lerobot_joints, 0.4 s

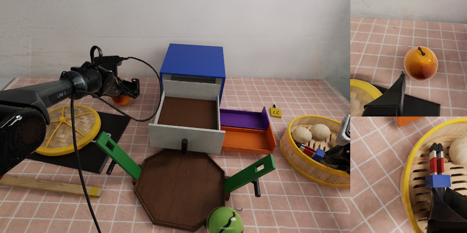R joints -31 103 -58 41 46 -113, 353 -390 59, 40 30 -87, 78 -61 14, 16. L joints -11 129 -104 20 23 -29, 606 213 94, 73 1 -68, 4 -100 3, 99. Camera 15 33 510, 74 -1 -67, -1 -100 1
{"right_j1.pos": -31.1, "right_j2.pos": 102.6, "right_j3.pos": -58.4, "right_j4.pos": 41.4, "right_j5.pos": 46.5, "right_j6.pos": -113.5, "right_grip.pos": 16, "left_j1.pos": -10.7, "left_j2.pos": 128.9, "left_j3.pos": -103.5, "left_j4.pos": 20.1, "left_j5.pos": 23.2, "left_j6.pos": -28.9, "left_grip.pos": 99}

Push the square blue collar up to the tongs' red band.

{"right_j1.pos": -31.5, "right_j2.pos": 103.6, "right_j3.pos": -58.6, "right_j4.pos": 41.6, "right_j5.pos": 46.5, "right_j6.pos": -113.5, "right_grip.pos": 27, "left_j1.pos": -9.6, "left_j2.pos": 130.1, "left_j3.pos": -103.9, "left_j4.pos": 25.7, "left_j5.pos": 20.7, "left_j6.pos": -31.8, "left_grip.pos": 100}
